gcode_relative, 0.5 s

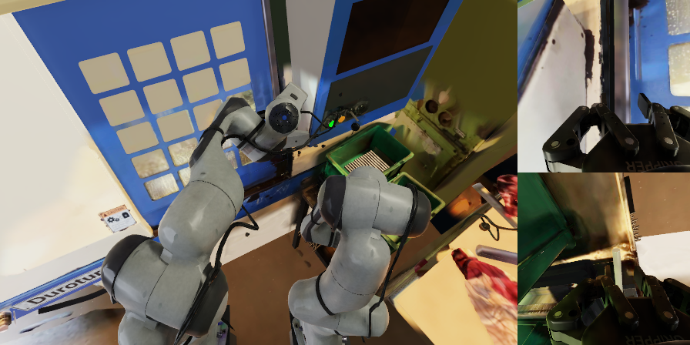R 389 -346 24, 29 -12 -95, -16 97 -17, 40. L 599 -116 481, 74 -7 -66, -1 99 -11, 52. Camera -101 -21 1164, 55 -1 -83, -7 -100 -3

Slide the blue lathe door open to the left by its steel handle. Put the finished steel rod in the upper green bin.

T1 G91 G1 X-0.2 Y-0.1 Z-7.3 A0.0 B0.0 C0.0 S40.5
T2 G91 G1 X0.7 Y-0.7 Z-0.3 A-0.2 B0.1 C0.0 S51.5
